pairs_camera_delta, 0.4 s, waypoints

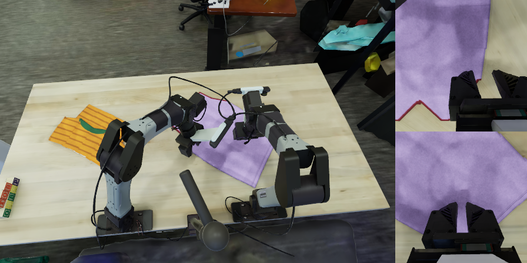R 192 29 903, -2 27 96, 100 -8 4, 16. L -9 70 884, 20 59 78, -55 73 -40, 39. Camera 851, -1 -48 -87

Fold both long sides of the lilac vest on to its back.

R: position x=+0 y=+0 z=+0 rotation rx=-0.2 ry=-0.3 rz=-0.6 grip=-1 | L: position x=-1 y=-1 z=+1 rotation rx=-0.6 ry=+0.7 rz=-0.4 grip=+1
